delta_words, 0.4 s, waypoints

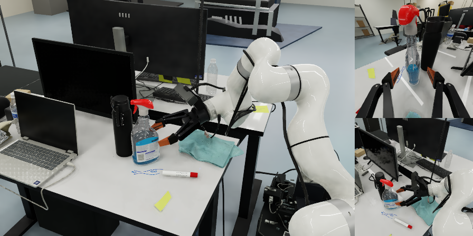R -88 709 1105, -88 30 -38, -39 1 92, 103. Camera 803, 0 49 87, 100 0 0

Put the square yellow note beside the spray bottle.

R right 95 up 17 away 64 tipnear 3 cw 10 tipright 6 open 1
